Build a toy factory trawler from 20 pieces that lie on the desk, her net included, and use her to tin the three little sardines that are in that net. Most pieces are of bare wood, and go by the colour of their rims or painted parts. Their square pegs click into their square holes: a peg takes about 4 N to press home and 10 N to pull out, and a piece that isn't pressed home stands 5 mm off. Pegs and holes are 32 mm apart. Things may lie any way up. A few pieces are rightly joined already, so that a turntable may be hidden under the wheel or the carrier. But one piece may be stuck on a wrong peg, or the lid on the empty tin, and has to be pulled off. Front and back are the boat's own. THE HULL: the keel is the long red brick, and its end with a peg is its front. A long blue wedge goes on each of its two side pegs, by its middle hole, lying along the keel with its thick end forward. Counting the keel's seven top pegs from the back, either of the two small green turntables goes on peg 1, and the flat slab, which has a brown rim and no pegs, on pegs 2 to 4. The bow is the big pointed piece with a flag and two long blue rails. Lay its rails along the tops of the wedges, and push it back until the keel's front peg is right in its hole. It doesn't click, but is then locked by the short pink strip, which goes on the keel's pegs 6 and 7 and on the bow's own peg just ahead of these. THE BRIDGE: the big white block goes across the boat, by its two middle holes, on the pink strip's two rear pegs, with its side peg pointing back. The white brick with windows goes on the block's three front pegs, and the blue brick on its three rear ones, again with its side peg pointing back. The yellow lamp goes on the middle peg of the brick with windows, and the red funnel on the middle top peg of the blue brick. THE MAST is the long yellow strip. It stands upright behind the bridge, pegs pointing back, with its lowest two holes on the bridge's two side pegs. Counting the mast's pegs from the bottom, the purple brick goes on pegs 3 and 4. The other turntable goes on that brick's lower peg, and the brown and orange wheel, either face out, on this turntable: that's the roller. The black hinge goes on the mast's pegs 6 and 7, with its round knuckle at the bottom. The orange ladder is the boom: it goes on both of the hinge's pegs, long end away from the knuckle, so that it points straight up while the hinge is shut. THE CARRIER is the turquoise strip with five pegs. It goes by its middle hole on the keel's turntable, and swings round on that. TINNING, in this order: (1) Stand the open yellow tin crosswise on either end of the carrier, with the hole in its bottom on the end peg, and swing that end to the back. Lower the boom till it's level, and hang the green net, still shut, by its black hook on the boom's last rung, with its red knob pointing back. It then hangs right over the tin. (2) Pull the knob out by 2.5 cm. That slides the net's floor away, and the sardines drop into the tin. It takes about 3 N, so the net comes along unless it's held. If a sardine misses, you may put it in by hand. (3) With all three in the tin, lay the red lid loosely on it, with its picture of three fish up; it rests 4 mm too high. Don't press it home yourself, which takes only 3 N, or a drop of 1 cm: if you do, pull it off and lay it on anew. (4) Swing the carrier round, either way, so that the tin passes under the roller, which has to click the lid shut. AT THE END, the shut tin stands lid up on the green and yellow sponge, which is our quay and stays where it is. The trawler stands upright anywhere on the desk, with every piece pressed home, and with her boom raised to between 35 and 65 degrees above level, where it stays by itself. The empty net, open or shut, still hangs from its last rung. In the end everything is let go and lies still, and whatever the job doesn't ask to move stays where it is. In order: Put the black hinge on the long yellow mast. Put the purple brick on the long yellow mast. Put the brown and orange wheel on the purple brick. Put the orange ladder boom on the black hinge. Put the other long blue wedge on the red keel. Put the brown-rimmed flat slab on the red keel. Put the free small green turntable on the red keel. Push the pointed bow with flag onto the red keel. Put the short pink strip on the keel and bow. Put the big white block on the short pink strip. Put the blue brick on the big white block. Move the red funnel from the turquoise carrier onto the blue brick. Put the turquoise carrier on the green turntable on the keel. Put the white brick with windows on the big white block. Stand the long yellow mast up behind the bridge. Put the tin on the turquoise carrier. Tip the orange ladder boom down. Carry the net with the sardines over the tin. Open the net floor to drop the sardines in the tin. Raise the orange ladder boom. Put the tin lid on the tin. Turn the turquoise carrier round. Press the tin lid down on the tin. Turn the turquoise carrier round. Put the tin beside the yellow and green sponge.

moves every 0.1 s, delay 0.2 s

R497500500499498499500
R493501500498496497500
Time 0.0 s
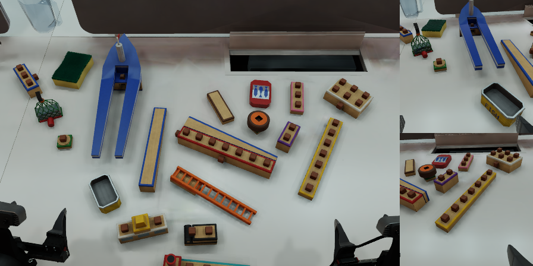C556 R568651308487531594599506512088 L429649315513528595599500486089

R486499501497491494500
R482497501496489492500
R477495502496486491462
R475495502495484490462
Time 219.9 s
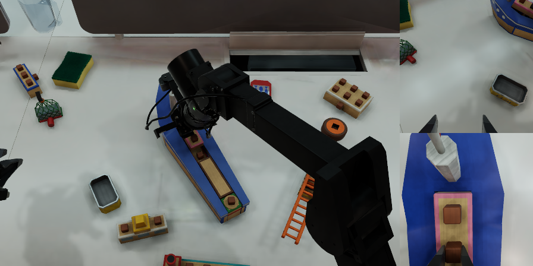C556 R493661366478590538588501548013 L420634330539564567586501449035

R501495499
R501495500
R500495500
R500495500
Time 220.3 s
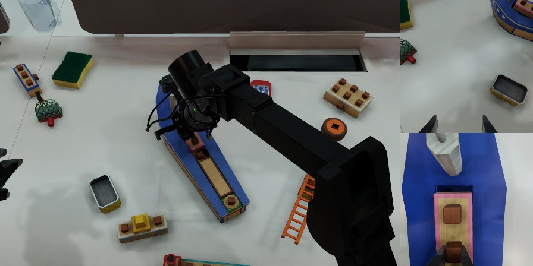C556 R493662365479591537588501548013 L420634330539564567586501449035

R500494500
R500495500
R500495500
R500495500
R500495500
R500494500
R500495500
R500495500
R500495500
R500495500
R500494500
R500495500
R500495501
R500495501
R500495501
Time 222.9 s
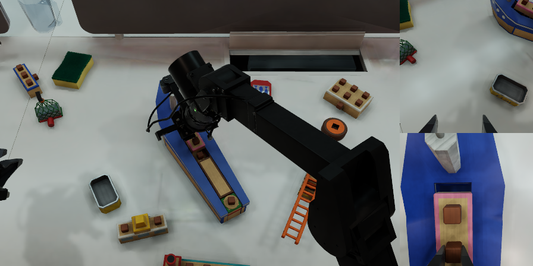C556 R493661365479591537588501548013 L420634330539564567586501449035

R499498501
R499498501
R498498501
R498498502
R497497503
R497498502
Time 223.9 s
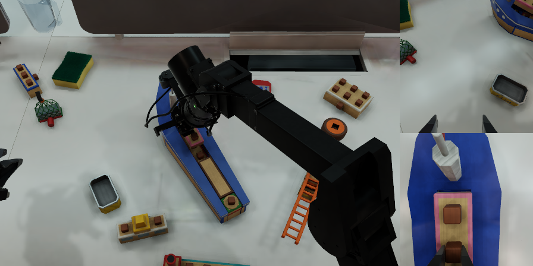C556 R493659366478590538588501548013 L420634330539564567586501449035

R500513499498500499490
R502517495495500498490
R505522491494500497490
R507524488492500496490
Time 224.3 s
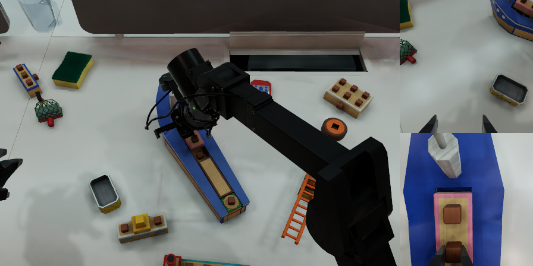C556 R493661365479591537588501547013 L420634330539564567586501449035

R509529485490500494490
R509528485490500494490
R509527485491500495490
R509527486491500495490
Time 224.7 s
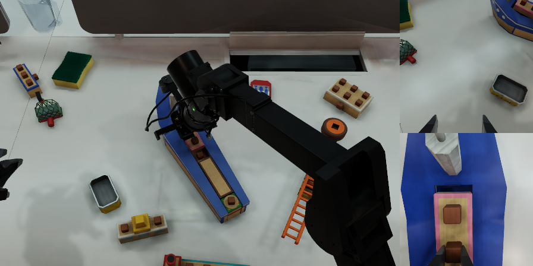C556 R493662365479591536588501547013 L420634330539564567586501449035

R509526486491500495490
R509526486491500495490
R509527486491500495490
R506519491494500496490
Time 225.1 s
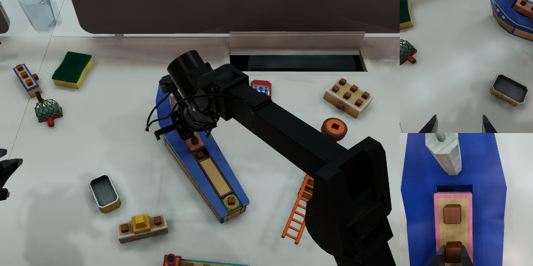C556 R493662365479591536588501547013 L420634330539564567586501449035

R502511496497500498490
R500504500499500500490
R498497504502500502490
R498498503
R498499503
R499499502
R499500502
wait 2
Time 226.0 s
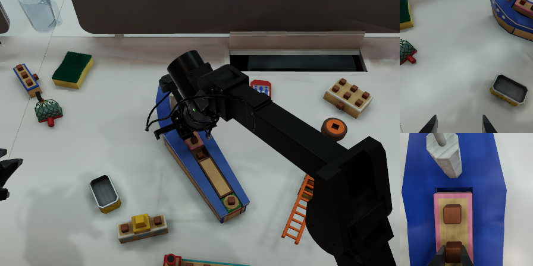C556 R492662366479590537588501547013 L420634330539564567586501449035

hold
hold
hold
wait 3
R501507497498500499490
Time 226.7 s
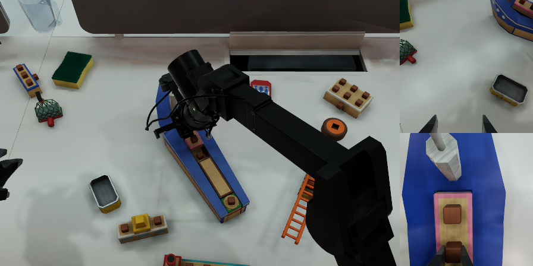C556 R492661366478590538588502547013 L420634330539564567586501449035

R503514495496500497490
R506520491493500496490
R509524487492500494490
R510528486491500494490
R510533484489500493490
R512534483489500492490
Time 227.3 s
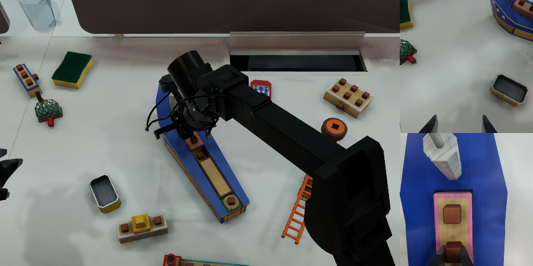C556 R492662366478590537588502547013 L420634330539564567586501449035

R513536481488499492490
R513535481489499492490
R513537481489500492490
R514539478487500491490
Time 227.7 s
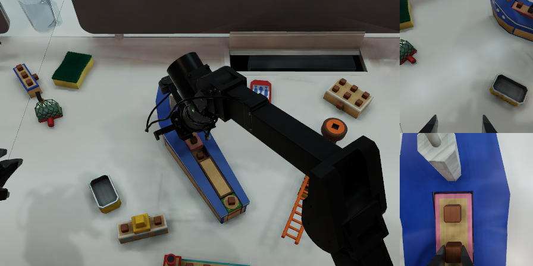C556 R492664367478591536588502547013 L420634330539564567586501449035

R516541475486500490490
R517539474485499490490
R518540473485499490490
R518540473485500490490
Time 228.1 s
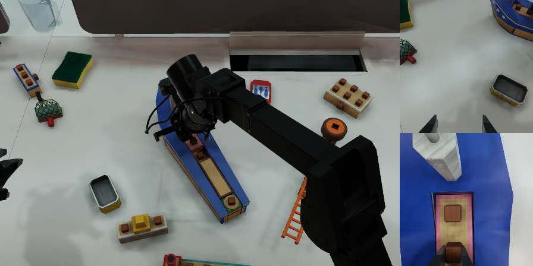C556 R492665367479591536588502547013 L420634330539564567586501449035

R518538474486500491490
R518538474485500491490
R517538474485499490490
R513531479488500492490
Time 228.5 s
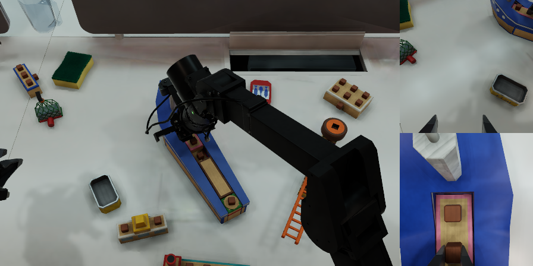C556 R492665367479591537588502547013 L420634330539564567586501449035

R510522486492500495490
R507515491495500497490
R504508496497500498490
R501501499500500500490
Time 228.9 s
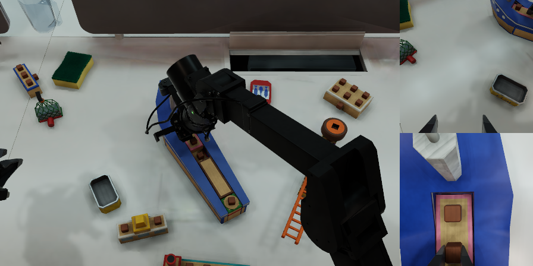C556 R492665367479591537588502548013 L420634330539564567586501449035

R498494504502500501490
R499495504
R499496503
R499496502
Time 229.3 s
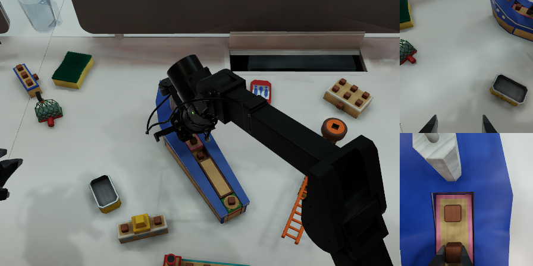C556 R492665367478590537588502547013 L420634330539564567586501449035

R499496502
R499497502
R499497502
R499496503
R499497502
R499497502
R499496502
R499496502
R499497502
R499497502
R499496502
R499496502
R499496502
R499497502
R499496502
R499496502
R499497502
R499497502
R499496502
R499497502
R499497502
R499497502
R499497502501501501520
R499496502502501501520
R499497502501500501516
hold
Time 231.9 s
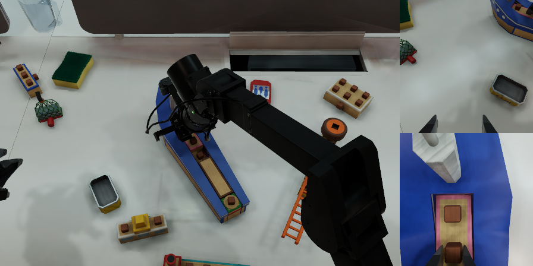C556 R492665367478590537588502547022 L420634330539564567586501449035

R502501498
R502502497
R501502497
R501502497
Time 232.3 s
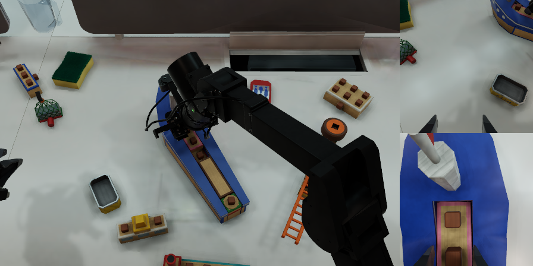C556 R491664368477589539588502547031 L420634330539564567586501449035

R501502497
R501502497
R501502497
R501502497
R501502497
R501502498
R501502498
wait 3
